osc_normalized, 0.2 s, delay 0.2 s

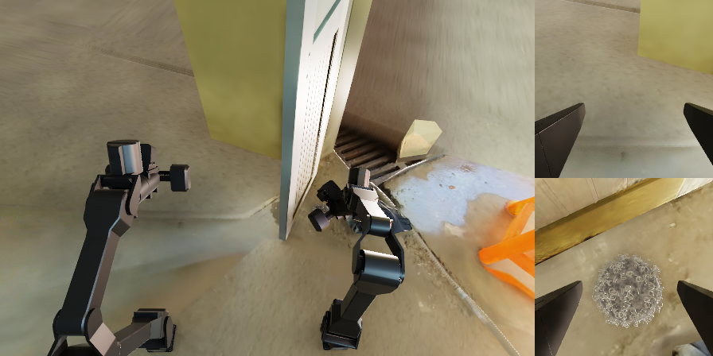R 372 -244 45, 38 31 -87, 61 -79 -2, 86. L 354 225 297, 78 -1 -63, -2 -100 -1, 86. Camera -86 -39 908, 56 -2 -83, -1 -100 1

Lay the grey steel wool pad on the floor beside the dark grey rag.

[-0.001, 0.003, 0.067, 0.000, 0.000, 0.000, -1.00, 0.000, 0.000, 0.000, 0.000, 0.000, 0.000, -1.00]
